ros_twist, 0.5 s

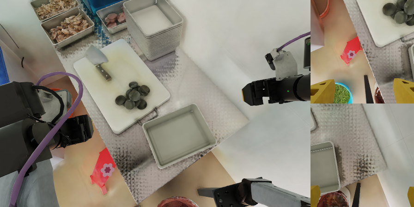R 274 -282 303, 48 -3 -88, -3 -100 1, 93. L 288 270 290, 43 -2 -90, -1 -100 2, 60. Camera 93 85 750, 43 -10 -90, -22 -97 0

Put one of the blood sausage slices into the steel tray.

right_twist: {linear: {x: -0.113, y: -0.001, z: 0.068}, angular: {x: -0.07, y: -0.24, z: -0.14}}
right_gripper: {position: 0.093}
left_twist: {linear: {x: 0.188, y: -0.129, z: -0.102}, angular: {x: -0.01, y: 0.22, z: -0.26}}
left_gripper: {position: 0.060}
